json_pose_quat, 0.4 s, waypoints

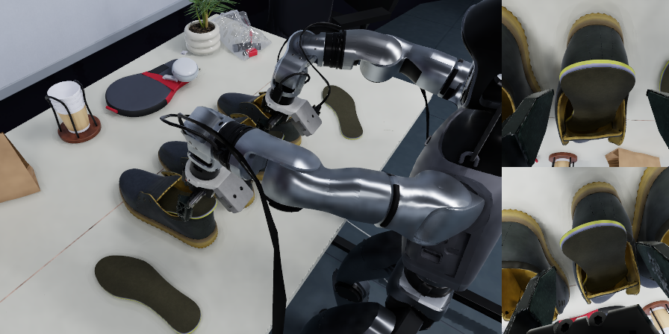R 363 -18 107, 24 4 -97, -6 100 2, 75. L 361 216 100, 22 6 -97, -10 99 4, 75. Camera 19 521 662, 41 -56 -72, -81 -59 0
{"right": {"position": [0.363, -0.018, 0.107], "rotation": [0.122, -0.030, 0.992, 0.014], "gripper": 0.075}, "left": {"position": [0.361, 0.216, 0.100], "rotation": [0.114, -0.046, 0.992, 0.024], "gripper": 0.075}}

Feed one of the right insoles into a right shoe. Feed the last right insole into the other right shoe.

{"right": {"position": [0.355, -0.019, 0.127], "rotation": [0.121, -0.029, 0.992, 0.014], "gripper": 0.076}, "left": {"position": [0.353, 0.217, 0.122], "rotation": [0.115, -0.048, 0.992, 0.022], "gripper": 0.076}}
